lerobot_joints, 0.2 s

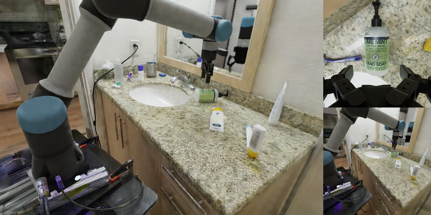R joints -200 -54 68 -103 -90 27, 730 -120 124, -1 1 -100, -73 -68 0, 85. Camera -109 -546 407, 67 59 -45, 66 -75 2
{"j1.pos": -199.9, "j2.pos": -54.1, "j3.pos": 68.0, "j4.pos": -103.4, "j5.pos": -89.7, "j6.pos": 26.9, "grip.pos": 100}

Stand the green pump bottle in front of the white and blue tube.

{"j1.pos": -200.9, "j2.pos": -48.6, "j3.pos": 63.9, "j4.pos": -97.3, "j5.pos": -86.3, "j6.pos": 25.1, "grip.pos": 100}
